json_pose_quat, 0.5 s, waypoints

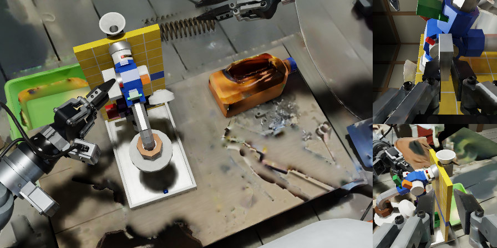R 502 -169 391, 30 86 -42, 94 -33 1, 24. L 487 13 288, 44 -90 1, -1 -2 -100, 12. Camera 100 30 984, 35 -15 -92, -39 -92 0
{"right": {"position": [0.502, -0.169, 0.391], "rotation": [0.309, -0.686, -0.489, -0.441], "gripper": 0.024}, "left": {"position": [0.487, 0.013, 0.288], "rotation": [0.156, -0.162, 0.684, -0.694], "gripper": 0.012}}

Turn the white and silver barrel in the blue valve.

{"right": {"position": [0.494, -0.182, 0.387], "rotation": [0.310, -0.687, -0.489, -0.440]}, "left": {"position": [0.486, 0.011, 0.291], "rotation": [0.101, -0.213, 0.699, -0.676], "gripper": 0.000}}
